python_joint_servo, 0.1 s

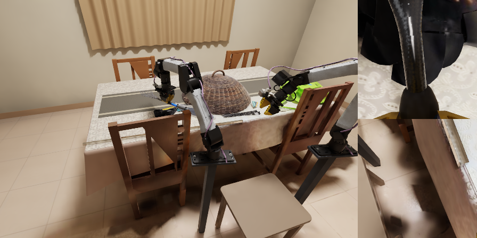R joints 39 88 59 -33 -25 -37, 234 -32 130, 6 59 -80, 99 -13 -3, 69. L joints 28 133 126 -82 4 -12, 403 511 118, 4 -5 -100, 64 -76 7, 20. Camera -579 515 662, 82 -6 -57, -8 -100 0
right.servo_j([0.674, 1.537, 1.027, -0.584, -0.438, -0.645])
right.gripper.move(0.069)
left.servo_j([0.490, 2.315, 2.191, -1.440, 0.067, -0.212])
left.gripper.move(0.020)

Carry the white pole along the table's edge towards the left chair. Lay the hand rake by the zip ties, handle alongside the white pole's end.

right.servo_j([0.583, 1.343, 0.962, -0.593, -0.483, -0.636])
right.gripper.move(0.070)
left.servo_j([0.475, 2.329, 2.252, -1.486, 0.050, -0.086])
left.gripper.move(0.000)
